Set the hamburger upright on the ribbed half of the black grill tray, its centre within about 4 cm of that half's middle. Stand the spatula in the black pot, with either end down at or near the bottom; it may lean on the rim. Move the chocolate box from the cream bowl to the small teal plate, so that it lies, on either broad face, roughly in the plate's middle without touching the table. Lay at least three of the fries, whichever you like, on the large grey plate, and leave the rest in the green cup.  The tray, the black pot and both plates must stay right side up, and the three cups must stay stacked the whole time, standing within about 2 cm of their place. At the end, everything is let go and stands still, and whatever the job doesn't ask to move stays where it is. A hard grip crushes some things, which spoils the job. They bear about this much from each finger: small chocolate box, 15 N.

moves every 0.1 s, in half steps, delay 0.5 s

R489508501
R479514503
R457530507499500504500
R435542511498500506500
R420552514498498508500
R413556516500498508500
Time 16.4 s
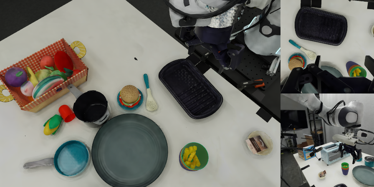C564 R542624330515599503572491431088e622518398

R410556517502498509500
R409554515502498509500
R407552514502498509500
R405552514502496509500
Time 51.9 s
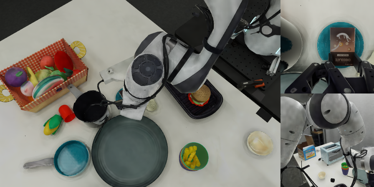C564 R492690333487597523586499551044e570546368

R502498501500500500516
R502498501500500500506
hold
hold
hold
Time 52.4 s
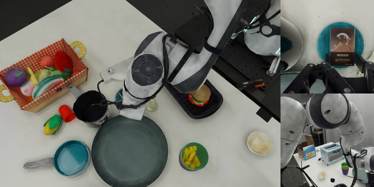C564 R492690333487597523586499551066e570546368

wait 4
R502486499
R505472497
R508446492
R513422489
R533418476499498496460
R553422465496498491460
R573440451493498488460
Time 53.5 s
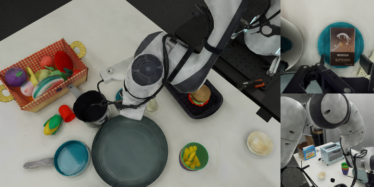C564 R492690333487596523586500551072e571545368

R583456446492498485460
R585466444492496485467
R584470444492496485477
R582470443490496485487
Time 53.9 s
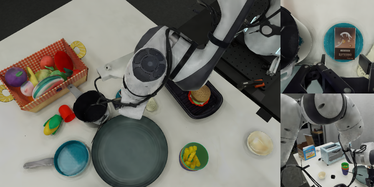C564 R492679329484596522586502552059e574541369

R582468443490496485500
R580466443490494485500
R580466443492494485500
R580466443492494485500
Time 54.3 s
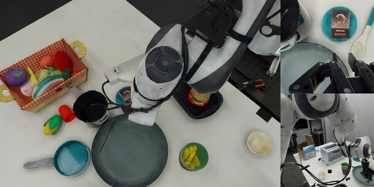C564 R501674319487598517585502552020e579537370

R580466441492496485500
R580466441490496485500
R578466442489494487500
R578468442489494487500
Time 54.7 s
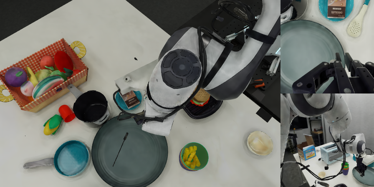C564 R510670309490599511584502554016e583535369

R577468444491494487500
R577468444492494485500
R571470451492494485500
R558474462493496488500
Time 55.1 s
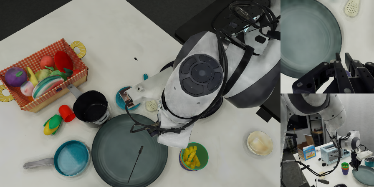C564 R520665298494600506584502555016e587533369

R548478469495496488500
R542480474494496490500
R537482477496496491500
R535484478496496491500
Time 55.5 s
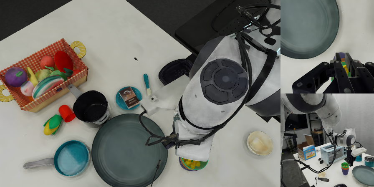C564 R529661288497600501582502557016e590532368

R532486482496498491500
R529486485496498491500
R526486486496498491500
R525486486496498491500
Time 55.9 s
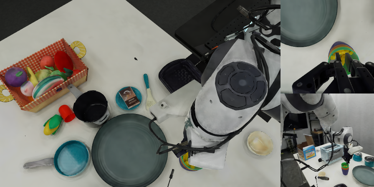C564 R534659284498600499582502557016e591531368

R525486484496498491500
R522488487498498491500
R519490491498498491500
R517490492498498491500
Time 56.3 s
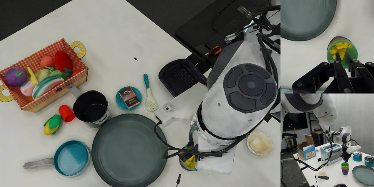C564 R536658281499600498582502558016e592531368

R514490493498498491500
R514490495498498491500
R514490495500498492500
R511492497500498494500
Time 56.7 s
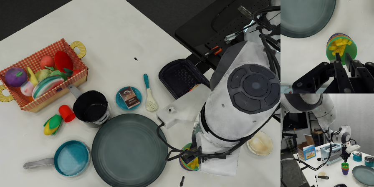C564 R538658280500600497582502558016e592530368

R505494497
R502498499
hold
hold
